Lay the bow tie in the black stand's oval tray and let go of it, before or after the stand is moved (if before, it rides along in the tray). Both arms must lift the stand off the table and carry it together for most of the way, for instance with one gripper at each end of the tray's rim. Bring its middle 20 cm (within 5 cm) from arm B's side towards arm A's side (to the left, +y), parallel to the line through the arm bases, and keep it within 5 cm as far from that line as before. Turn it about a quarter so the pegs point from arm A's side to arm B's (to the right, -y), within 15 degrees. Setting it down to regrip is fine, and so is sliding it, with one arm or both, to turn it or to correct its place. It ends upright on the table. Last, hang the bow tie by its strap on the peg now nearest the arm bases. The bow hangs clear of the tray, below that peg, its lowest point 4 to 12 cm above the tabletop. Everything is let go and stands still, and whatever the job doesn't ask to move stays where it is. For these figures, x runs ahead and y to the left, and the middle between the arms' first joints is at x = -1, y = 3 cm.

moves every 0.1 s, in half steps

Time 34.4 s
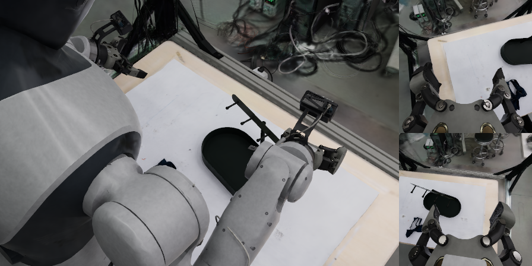C552 R561719414546557569584499445121e488716314 L451749506570558541552497415121e376712407

R476514511496498504460
R453526522490494508460
R439532529490492510460
R443530529492494510460
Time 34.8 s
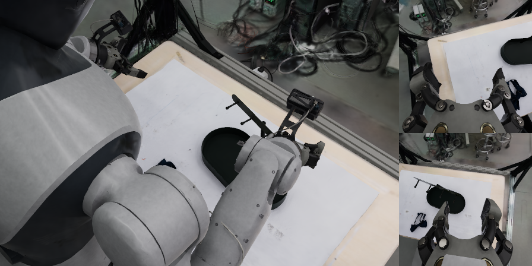C552 R554723417541562567585500447078e487717316 L451749506570558541552497415121e376712407

R441534527490494510460
R441534527490494508471
R439534525490494508487
R439536523490494508500
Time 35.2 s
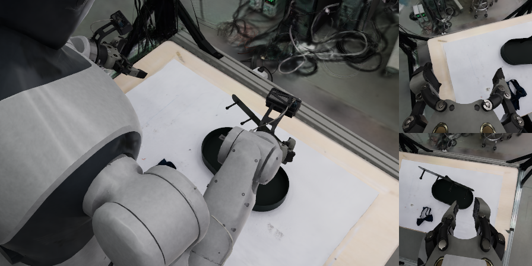C552 R542730422535569563587502450035e484717318 L451749506570558541552497415121e376712407

R441536523492494508500
R441538523490494508500
R439540521490496508500
R439536523490496508500
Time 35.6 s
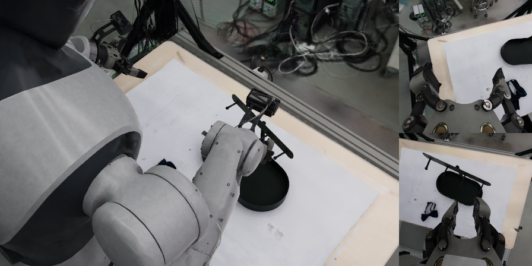C552 R529739426528576559588504453035e481717321 L451749506570558541552497415121e376712407

R439538521490496506500e492500510
R441536521492496506500e490500510
R441538519490496506500
R441538519490496506500
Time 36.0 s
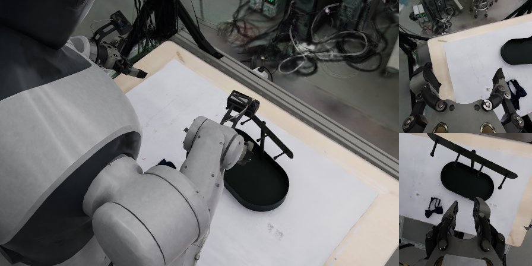C552 R518747430524581554589504454035e478717324 L451749506570558541552497415121e376712407

R439538521490496506500
R441538519490498506500
R439538519490496506500
R441536519490496504500
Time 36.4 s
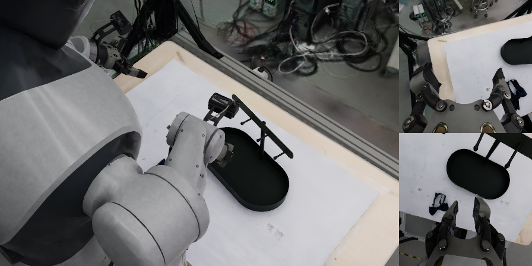C552 R506755433520585548589504455035e474717328 L451749506570558541552497415121e376712407

R441536521490498504500
R439538521490498506500
R439538519490498506500
R443536519490498504500
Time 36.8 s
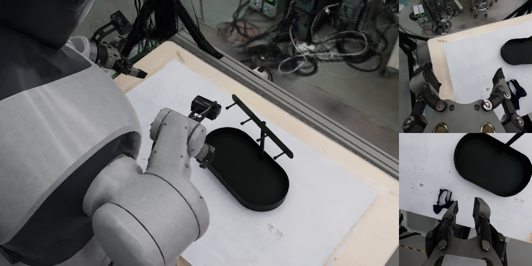C552 R495763436516589542589504456035e470716332 L451749506570558541552497415121e376712407

R441536521490498504500
R441536521490498504500
R465520514494498502500e501498520 Le500500500
R465520516494498502500
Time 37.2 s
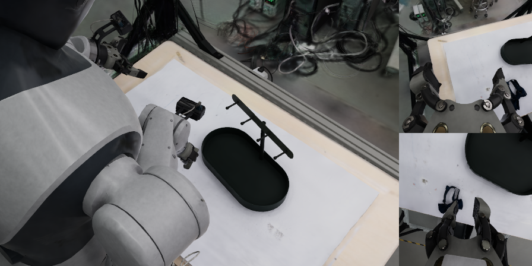C552 R485769439514592536590504456035e468715337 L451749506570558541552497415121e376712407

R480514509e515500515 Le500500500
R464522512494498502500
R480516509e515500515 Le500500500
R464522512492498502500
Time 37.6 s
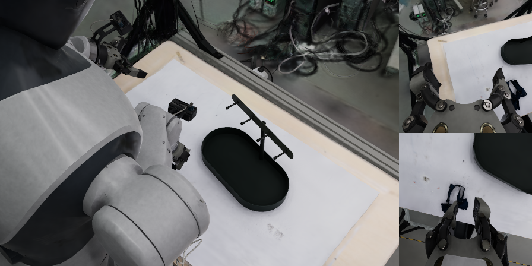C552 R479773441512594533590504456035e470715341 L451749506570558541552497415121e376712407

R482514509e515498519 Le500500500
R466520512494498502500
R480514509e513496519 Le500500500
R466520512492500500500
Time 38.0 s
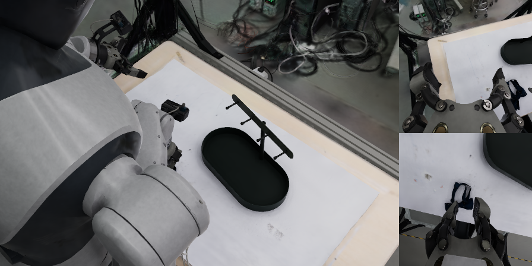C552 R474777443511595529590503456035e471714345 L451749506570558541552497415121e376712407

R484514511e513494523 Le500500500
R472516511494498502500
R478516511
R484510507e513496515 Le500500500
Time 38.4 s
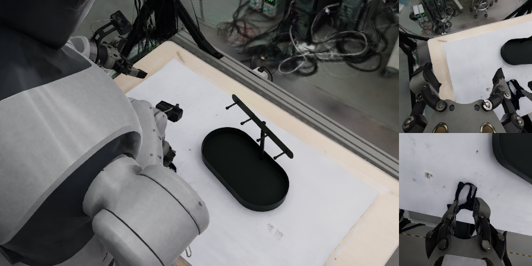C552 R469780444510596525590503456035e472713350 L451749506570558541552497415121e376712407

R482508509496500500500e515494521
R488514509494498498500
R480512509
R486504507e507494516 Le500500500
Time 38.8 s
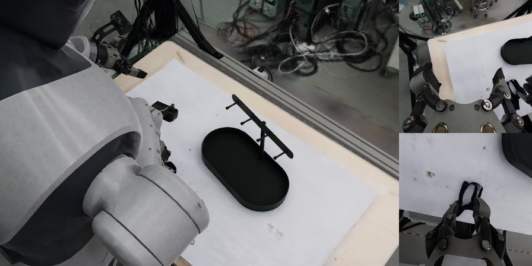C552 R466783445510597522590501456035e473712353 L451749506570558541552497415121e376712407

R488504507498500500500
R496508506
R492506504498500500500
R488506505496500500500
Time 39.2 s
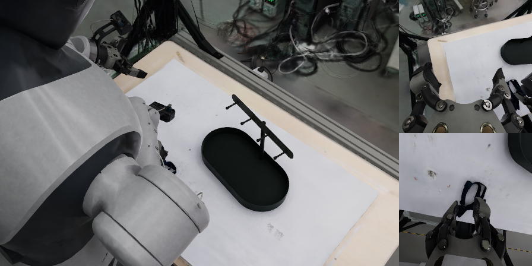C552 R464784446509597521590501456035e473711356 L451749506570558541552497415121e376712407

R488506507
R488506507
R492504504498500500500e509494514
R496502502e511496512
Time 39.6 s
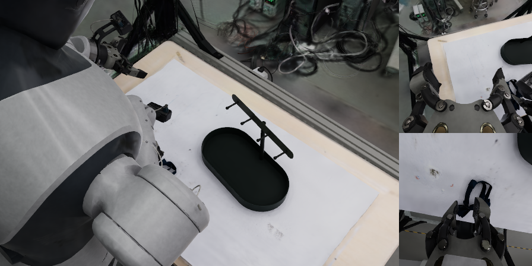C552 R461785447509598519590501456035e473709358 L451749506570558541552497415121e376712407

R504498504
hold
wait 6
Re508500502 Le500500500
R504520500500504500500
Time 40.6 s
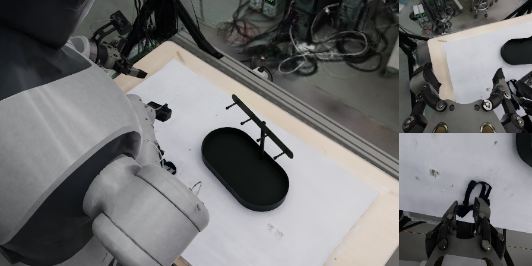C552 R462785447509598519590500456035e474709359 L451749506570558541552497415121e376712407

R506520500e506498506 Le500500500
R502526496498508502500
R504532504502506500500
R498524498e500496508 Le500500500
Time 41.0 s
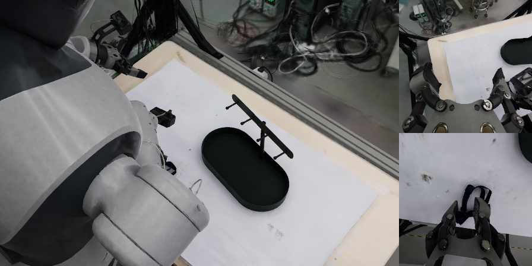C552 R463792447510598519588500452035e474708360 L451749506570558541552497415121e376712407

R494522498498504502500
R502522504
R498514500e502496508 Le500500500
R496510502
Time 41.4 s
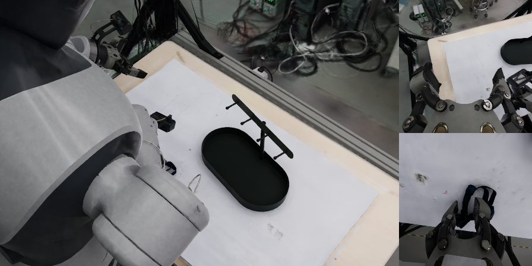C552 R463796447510598518587500451035e474707362 L451749506570558541552497415121e376712407

R500510504
R498508500
R496502502500500502465
R498500500500500502465
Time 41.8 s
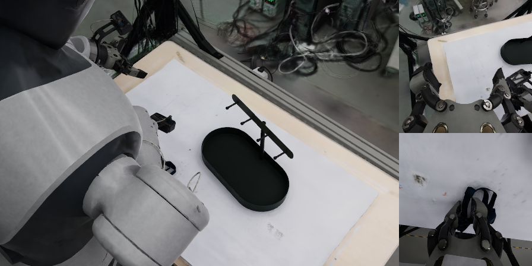C552 R463797447511598518587500452022e474707363 L451749506570558541552497415121e376712407

R498500500500500502479
R498500500500502500485
R498500500500502500485
R498500500500500502485
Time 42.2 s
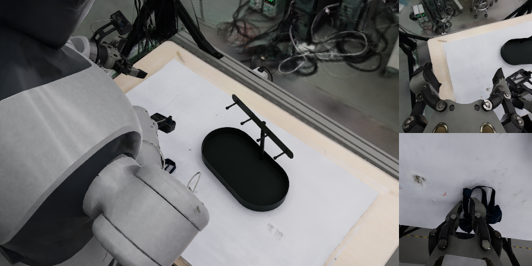C552 R463797447510598518587500451016e474707362 L451749506570558541552497415121e376712407

R498464502
R502428500
R500432506
R502456506
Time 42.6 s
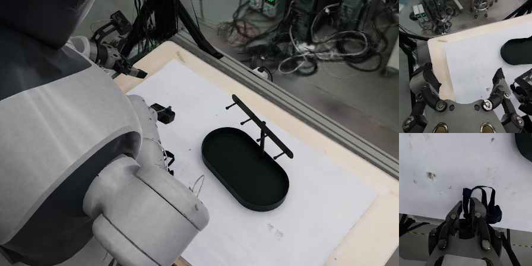C552 R463786447509598518587501451016e477709360 L451749506570558541552497415121e376712407

R502480502
R502492502
hold
hold
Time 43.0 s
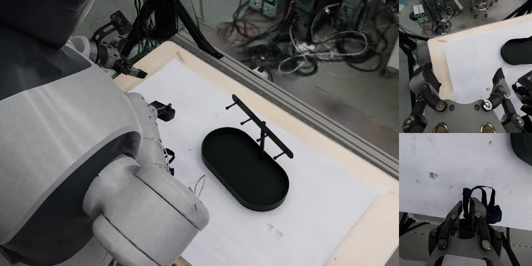C552 R463784447509598518587501451016e478709360 L451749506570558541552497415121e376712407

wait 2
R521496511502484498490
R539490520504468496490
R549480522508466492490
R545472518510466492490
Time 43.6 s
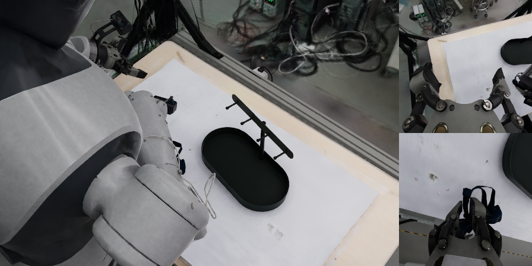C552 R469781450508597524596499471016e485709360 L451749506570558541552497415121e376712407

R541470516512466491490
R545472518514466491490
R549480522516466493490
R555488528518468493490
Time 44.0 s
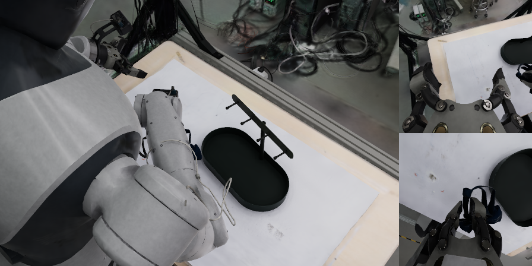C552 R477776455505593536600496497016e495710356 L451749506570558541552497415121e376712407

R561500529518472493490
R563506531518474495490
R565514531516478497490
R567520531514480497490
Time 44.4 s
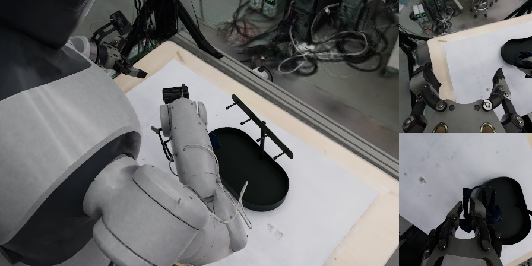C552 R487778461499588548598493516016e502708354 L451749506570558541552497415121e376712407

R565526531512482497490
R561526531512484499490
R541516518506492500490
R535514514504496500490
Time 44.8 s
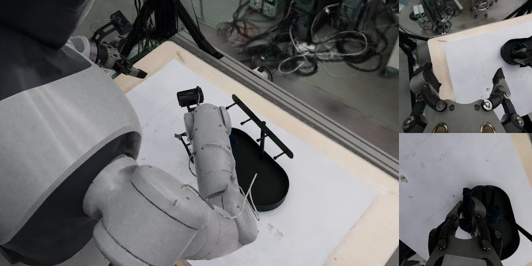C552 R497782466494584553596490526016e507706356 L451749506570558541552497415121e376712407

R527516521508492500490
R531516519506492500490
R523514511
R518516507500498498490
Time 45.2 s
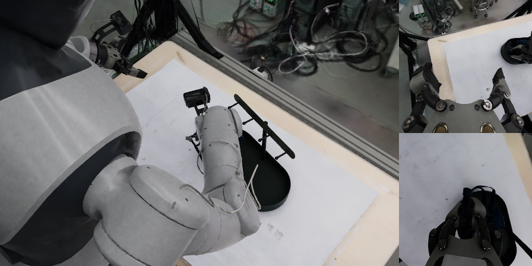C552 R501785469491582556595490530016e508704359 L451749506570558541552497415121e376712407

R512516507502496500490
R508514508
R506512508
R502508510502498500490
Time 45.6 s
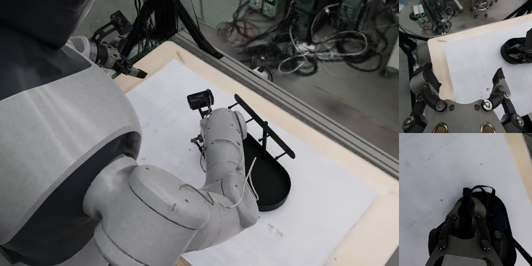C552 R504788471490582557594490531015e507702363 L451749506570558541552497415121e376712407

R498510508
R496512506
R494508504
R496502502
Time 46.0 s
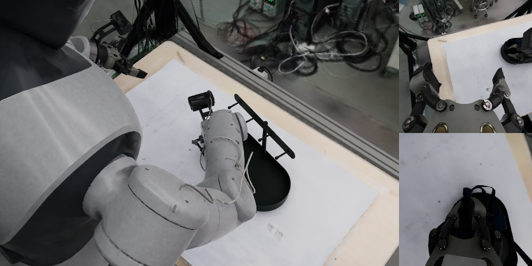C552 R504790472491582557594489531015e506701365 L451749506570558541552497415121e376712407

R494500502
R492500502
R492500502
R492498502
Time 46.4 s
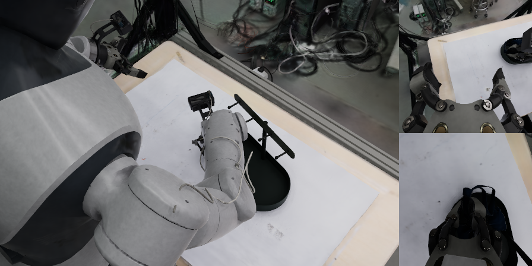C552 R504790472491582557594489531015e506701365 L451749506570558541552497415121e376712407

R494498502
R494500500
R496500500
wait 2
R498500500500500500514
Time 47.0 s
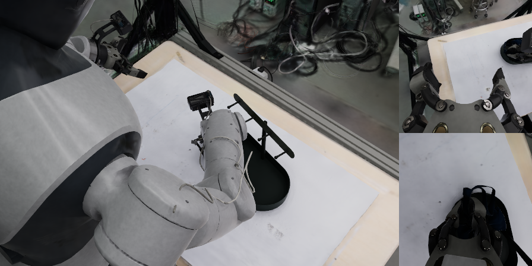C552 R504790472490582557594489532016e506701365 L451749506570558541552497415121e376712407

R498500500500500500513
R500500500500500500510
hold
hold
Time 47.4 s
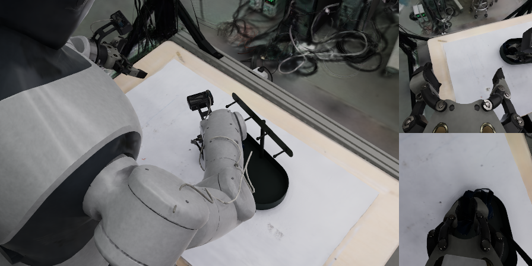C552 R503790472490581557594489532026e506702364 L451749506570558541552497415121e376712407

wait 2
R503478486
R505454472
R514450463504512500509
R518458459504522500509
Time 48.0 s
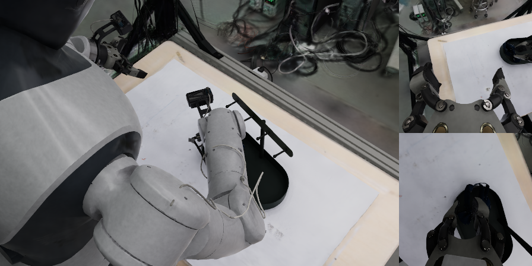C552 R503782467493581558596489527032e510705354 L451749506570558541552497415121e376712407

R512474453504530502506 L517498475498502502460
R514482457508536502500 L534496452498506504460
R516492451506536502500 L545494438498508504460
R518494447506536502500 L541494438498506506460
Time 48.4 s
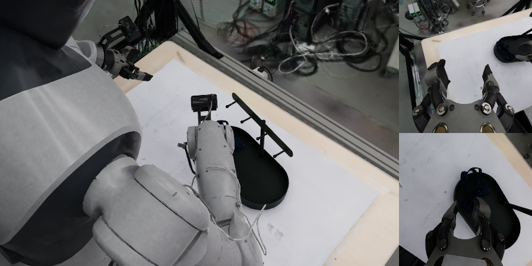C552 R505778458507578562599490502035e508711341 L457748497570561538549497413071e377712403

R524492445506538500500 L541492438498506504462
R527494443506538500500 L541492438498506504477
R531496443508536500500 L539494438496506504491
R537498440508536500500 L541492436496506504500
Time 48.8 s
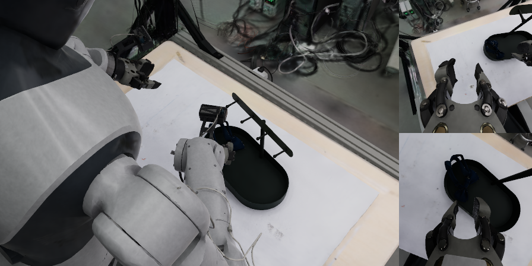C552 R511776448524575562596491475035e504714330 L465746485569564534546498411040e379712397

R541500440508538500500 L541492438498506504500
R543498440508538498500e466510453 L541490436498506502500
R545500440508538498500 L539492436498506504500
R545504442508538500500 L541492436498506504500
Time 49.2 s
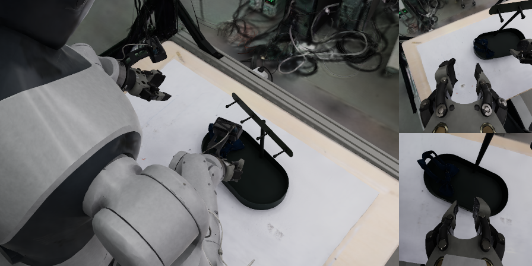C552 R519776436541570558586492449035e497716321 L473745473568567531543498410040e382711392

R548504446508538498500 L543492438498506502500
R550504448508538498500 L541492438498506502500
R548506452508536496500e439508487 L539492438498506504500
R550508454508538496500e428508495 L541492436498506504500
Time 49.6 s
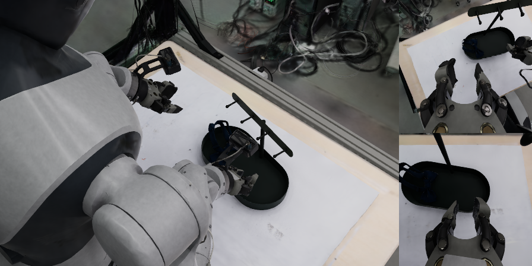C552 R530776427557565550569493428035e489717318 L481743461567569528539499408040e384710388

R544516454508540498500 L543492436498506504500e504500496
R546514458508538498500 L543492436498506504500e502500502
R543514466506536498500 L541492442500508504500
R539512474504534496500e430498543 L538492450498506504500
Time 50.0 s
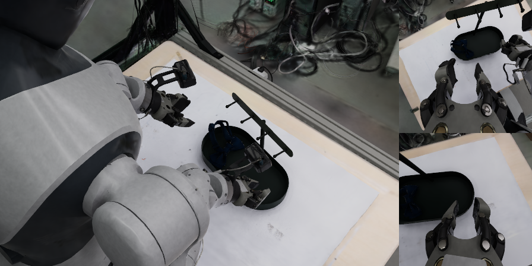C552 R539778419571561537549496413035e479717321 L489742449565572524536499407040e385710387

R527510485504524496500e428496543 L528496463
R515514485504522500500 L525496471500504500500e501504514
R517512485502520500500 L521498473e497506520
R518508491502516498500 L517498477500504502500
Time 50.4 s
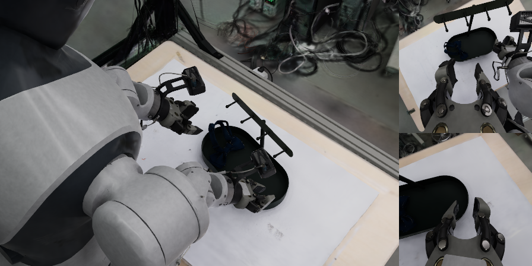C552 R542780417576559528536498407035e469716328 L494742443565572523534499406040e386711388

R518502495502512498500e467492533 L513500481
R514502493502510498500e467492531 L513498487500502502500
R508506490502512502500 L510498490e503504514
R506506492498506502500e502500506 L506498496e499504514
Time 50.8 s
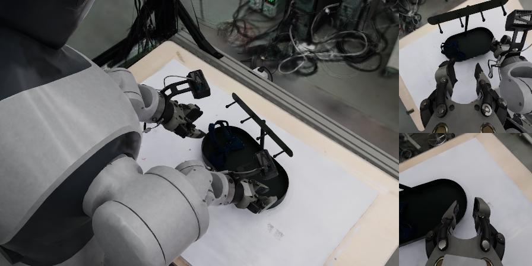C552 R544781416578558524530499405035e465715332 L496741441565573522533499406040e387711389

R510502496500506498500 L506500494
R512500497502506496500 L508500490
R510502496e506500506 L506500492e502502508
R512500495500506500500 L508500492498502502500e503502512
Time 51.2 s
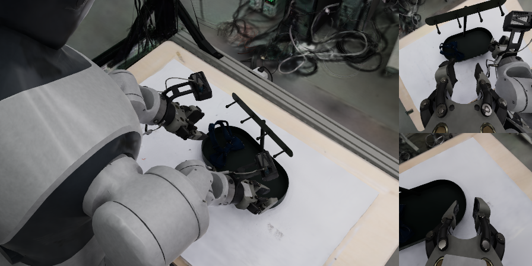C552 R544782416579557522528499404035e465715333 L497741439564573521533499405040e387711390

R512498497e510502506 L504500496e504502508
R510498498500504498500 L506498496
R508498498 L504500496
R506498498
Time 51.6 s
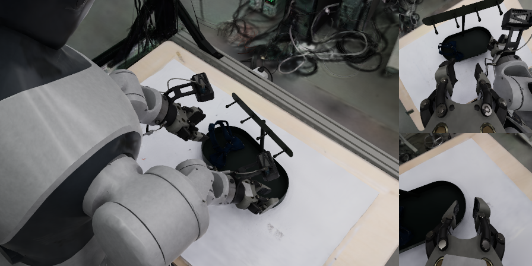C552 R545782416580557521526499403035e466715334 L497741438564574521532499405040e388711390

R506498498
R508498498
R506498498
R504500498
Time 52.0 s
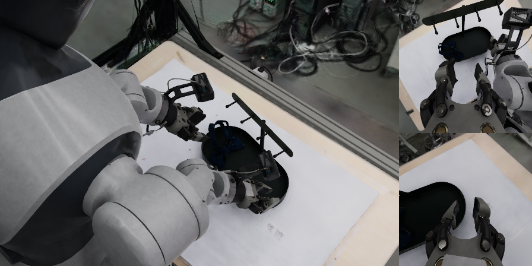C552 R546781416580557521526499403035e466715334 L498741438564574521532499405040e388711390

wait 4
R500520502
R498540504500498502500
R494532504e506500510 Le498500500
R496524504
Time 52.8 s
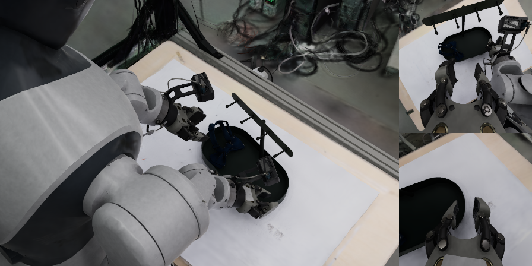C552 R546787416579557521526499403035e467715336 L498741438564574521532499405040e388711390

R500530506
R498530502
R498520502
R498508504502498500465
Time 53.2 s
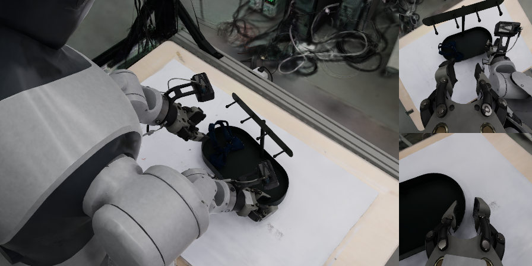C552 R546792416579557521526499404035e468715339 L498741438564574521532499405040e388711390

R496502504502498500465
R498500500500500500478
R496502498
R496502498
R496502498
R502494502496494500497
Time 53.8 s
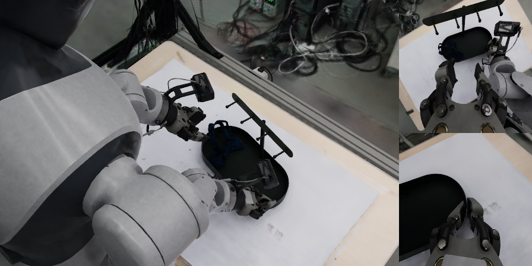C552 R546792417579557522527499404004e468715339 L498741438564574521532499405040e388711390

R508486506494486498497
R518486509496476496497
R527488515498468496496
R533490517500464496496
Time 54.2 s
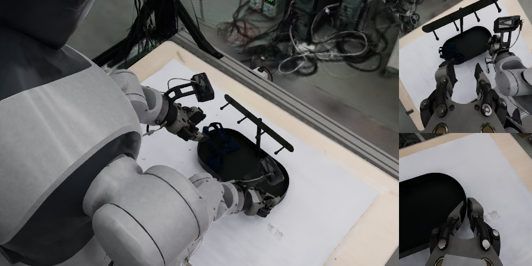C552 R549790419574558534544497410005e474717332 L498741438564574521532499405040e388711390

R537490518500462496496e542506462
R535492520500462496496
R533494523500462496496
R531494527500462496496
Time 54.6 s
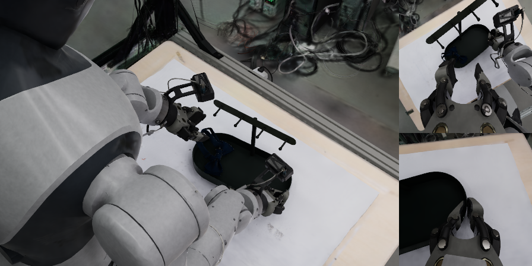C552 R553790423563557552565497424005e482718326 L498741438564574521532499405040e388711390

R529492531500462496496
R523494531500462496496
R521494533500462496496
R518494535500460498495
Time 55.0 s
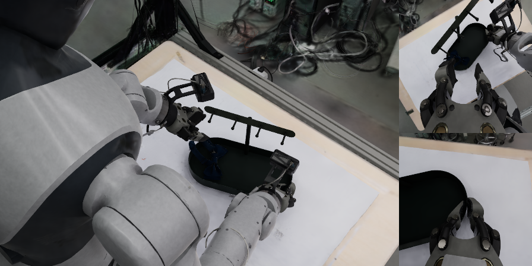C552 R556790430547557567583497445006e493717324 L498741438564574521532499405040e388711390

R518492537500460498495
R516492537500462496495
R512492540502462496495
R507492526502478498495
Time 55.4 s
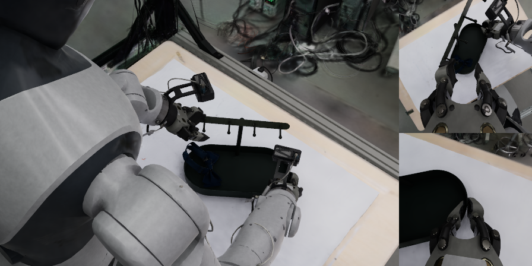C552 R556790437525557578596497472006e505714329 L498741438564574521532499405040e388711390

R507494522500482498495
R501496526500478500495
R503496526502478500495
R505494518502488498495
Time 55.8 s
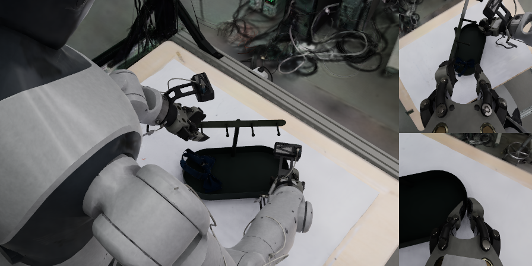C552 R556791441514557581599497485006e510711333 L498741438564574521532499405040e388711390

R503498512500490500495
R499498516500488502495
R499500518500486500495
R499498518502488500495
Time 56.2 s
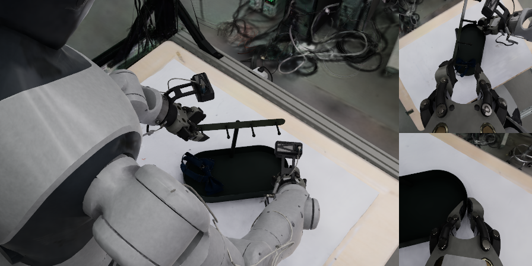C552 R556791443507557582600498493006e513709338 L498741438564574521532499405040e388711390

R497502514500490502495
R497502512500492502495
R496500510
R496500504
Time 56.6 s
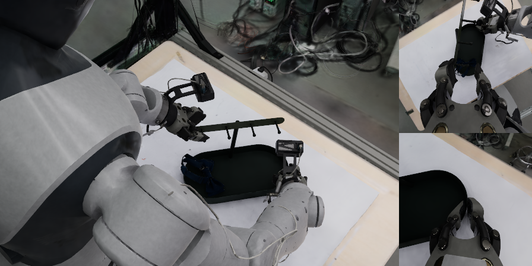C552 R556792444504557582600499496006e515707342 L498741438564574521532499405040e388711390

R494500502
R494500502
R496500502
R496500502
R496500502
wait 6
R498492500500496498495
